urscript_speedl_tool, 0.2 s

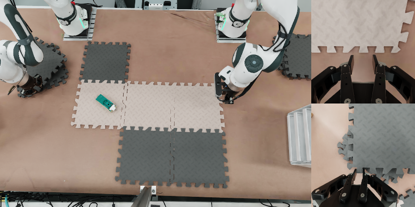R -687 988 429, -9 99 10, 56 -3 83, 26. L 369 967 366, 2 100 -1, 3 1 100, 42. Camera 1041, -1 95 32, 100 1 0

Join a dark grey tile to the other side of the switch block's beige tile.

speedl(in_tool([-0.072, 0.091, -0.015, 0.10, -0.01, -0.71]), a=5) # right
rq_move(255) # right
speedl(in_tool([0.000, 0.000, 0.000, 0.00, 0.00, 0.00]), a=5) # left
rq_move(132) # left
